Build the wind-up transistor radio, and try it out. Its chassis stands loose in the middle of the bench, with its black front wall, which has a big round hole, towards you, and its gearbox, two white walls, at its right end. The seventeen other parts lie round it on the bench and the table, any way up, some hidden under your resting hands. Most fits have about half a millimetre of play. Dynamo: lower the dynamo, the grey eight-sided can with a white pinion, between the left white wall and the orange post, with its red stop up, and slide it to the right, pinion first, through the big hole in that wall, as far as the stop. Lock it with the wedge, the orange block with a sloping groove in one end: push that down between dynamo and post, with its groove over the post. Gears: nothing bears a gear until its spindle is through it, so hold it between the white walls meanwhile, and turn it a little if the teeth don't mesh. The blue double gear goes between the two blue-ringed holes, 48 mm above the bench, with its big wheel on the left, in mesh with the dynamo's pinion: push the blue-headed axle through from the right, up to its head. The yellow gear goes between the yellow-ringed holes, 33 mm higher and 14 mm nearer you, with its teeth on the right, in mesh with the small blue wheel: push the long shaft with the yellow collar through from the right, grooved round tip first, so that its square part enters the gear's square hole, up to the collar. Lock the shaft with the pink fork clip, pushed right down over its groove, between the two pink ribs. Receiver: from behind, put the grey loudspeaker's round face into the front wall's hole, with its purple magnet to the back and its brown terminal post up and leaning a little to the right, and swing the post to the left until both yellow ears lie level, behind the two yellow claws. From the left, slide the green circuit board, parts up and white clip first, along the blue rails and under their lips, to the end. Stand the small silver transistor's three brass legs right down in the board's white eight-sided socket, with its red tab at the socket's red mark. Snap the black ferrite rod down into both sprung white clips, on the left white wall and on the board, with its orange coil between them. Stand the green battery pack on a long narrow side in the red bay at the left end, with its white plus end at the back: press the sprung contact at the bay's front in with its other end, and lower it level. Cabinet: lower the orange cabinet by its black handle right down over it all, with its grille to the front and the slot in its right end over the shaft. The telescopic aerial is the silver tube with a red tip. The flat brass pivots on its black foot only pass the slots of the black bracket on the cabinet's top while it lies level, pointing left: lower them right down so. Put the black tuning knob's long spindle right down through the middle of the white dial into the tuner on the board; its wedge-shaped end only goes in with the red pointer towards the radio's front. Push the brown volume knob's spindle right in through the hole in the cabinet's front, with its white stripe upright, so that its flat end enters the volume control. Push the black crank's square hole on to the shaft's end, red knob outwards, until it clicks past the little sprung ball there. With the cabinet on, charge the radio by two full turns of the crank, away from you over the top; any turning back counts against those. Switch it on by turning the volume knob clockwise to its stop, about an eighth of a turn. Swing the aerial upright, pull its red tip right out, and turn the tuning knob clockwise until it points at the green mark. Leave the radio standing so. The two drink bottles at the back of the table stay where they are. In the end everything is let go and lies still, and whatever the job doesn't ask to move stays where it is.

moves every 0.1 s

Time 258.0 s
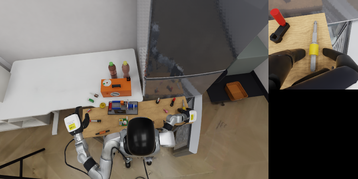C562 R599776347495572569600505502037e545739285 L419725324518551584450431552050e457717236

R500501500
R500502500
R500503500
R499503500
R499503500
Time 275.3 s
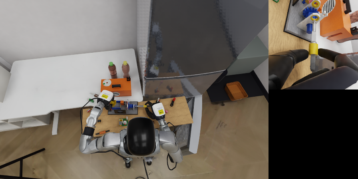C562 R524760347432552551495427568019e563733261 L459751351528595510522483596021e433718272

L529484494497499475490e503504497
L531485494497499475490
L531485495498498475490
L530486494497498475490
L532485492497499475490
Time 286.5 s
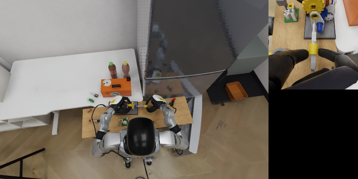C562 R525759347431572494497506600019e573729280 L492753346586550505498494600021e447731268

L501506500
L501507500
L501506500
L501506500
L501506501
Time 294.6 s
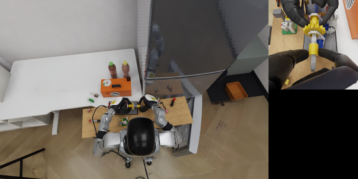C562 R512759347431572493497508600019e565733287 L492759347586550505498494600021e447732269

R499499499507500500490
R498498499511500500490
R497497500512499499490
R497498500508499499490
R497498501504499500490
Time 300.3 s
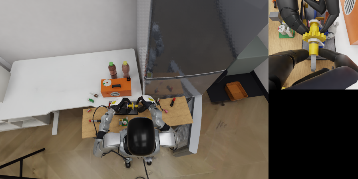C562 R507759347431573497498502600019e562735287 L492759347586550505497494600024e448732269

hold
R500500499500501498490
R501499498500503496490
R501499498500503497490
R501500498
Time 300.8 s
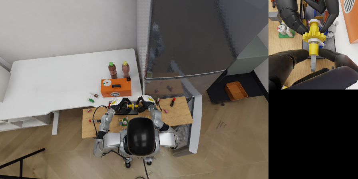C562 R507758347433574498500502600019e561735289 L492759347586550505497494600024e448732269

R500500499
R500500499500500499490
R499500499
R499500500500499499490
R498501500
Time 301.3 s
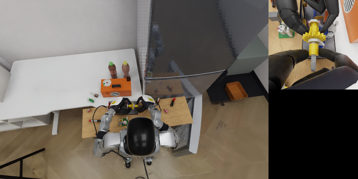C562 R507758347434575498500502600019e561735289 L492759347586550505497494600024e448732269

R498501499500499501490
R498501499
R498501498500500502490
R498501498
R498500498500502500490
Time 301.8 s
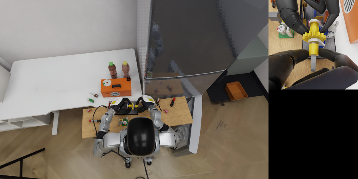C562 R507759347433574499500502600019e561735288 L492759347586550505497494600024e448732269

R498499499
R499499499500500498490
hold
R499499500
R499500501500498500490
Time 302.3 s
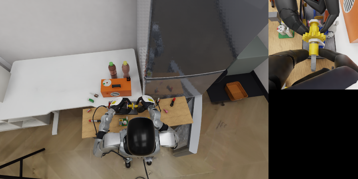C562 R507758347434575499501502600019e561735289 L492759347586550505497494600024e448732269

hold
R499500500
R500501499499500501490
hold
hold
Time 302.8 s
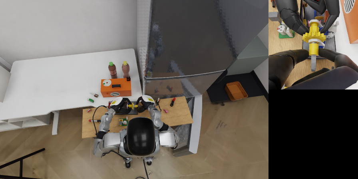C562 R507758347434575498500502600019e561735289 L492759347586550505497494600024e448732269

hold
hold
R501501500
R502501501500498500490
hold
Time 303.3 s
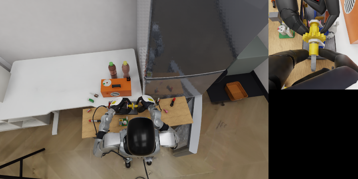C562 R507758347433574498499502600019e561735289 L492759347586550505497494600024e448732269

hold
R500501500
R500501500500501499490
R500501501500500499490
R500500501500499499490
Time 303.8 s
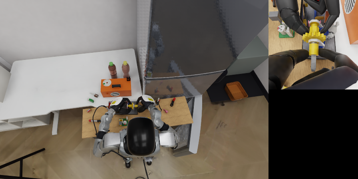C562 R507758347433575497498502600019e562735289 L492759347586550505497494600024e448732269

R499501500
R499502500500499501490
R499502499500500502490
R498502498499501502490
R498501498499502501490
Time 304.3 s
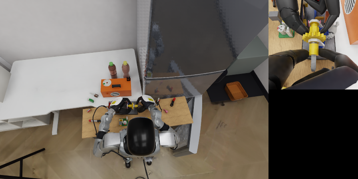C562 R507759347433574497498502600019e562735288 L492759347586550505497494600024e448732269

R498500498499502500490
R499499499500501498490
R499498499500500497490
R499498500
R499499501500498499490
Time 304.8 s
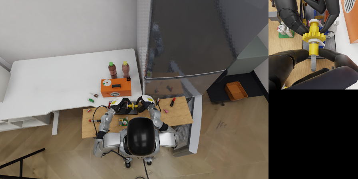C562 R507759347434575498500503600019e561735290 L492759347586550505497494600024e448732269

hold
R499500501500497501490
R500501501500498502490
R500501500501499503490
R500501499
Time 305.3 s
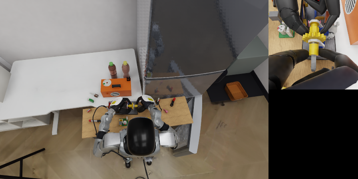C562 R507759347433574497498502600019e561735289 L492759347586550505497494600025e448732269

R499500498500502501490
R499499498
R499499498499502499490
R499498499500500498490
R499498499500500497490
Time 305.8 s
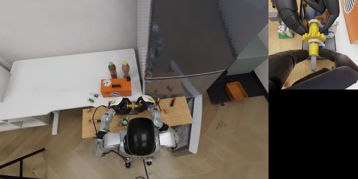C562 R507759347434575498500502600019e561735289 L492759347586550505497494600025e448732269

R499499500500499499490
R500500500500499501490
hold
hold
hold
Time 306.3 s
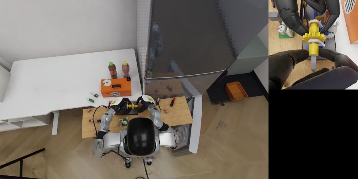C562 R507759347433575498499502600019e561735289 L492759347586550505497494600025e448732269

hold
R501500500500500499490
R501499500500501497490
R501499499
hold
R500500499
R500499500
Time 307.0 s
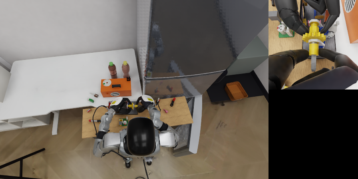C562 R507758347435576498500502600019e561735291 L492759347586550505497494600025e448732269

R499499500500499499490
R499499501
R498500501500498501490
R498501500
R498502499500500503490
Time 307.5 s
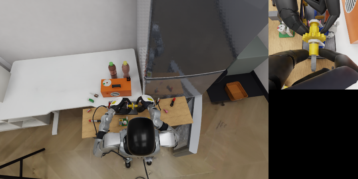C562 R506758347435576497499502600019e561734291 L492759347586550505497494600025e448732269

R498502498500502503490
R498500498500502501490
R498499497500502499490
R499499498500502498490
R499498499500501497490
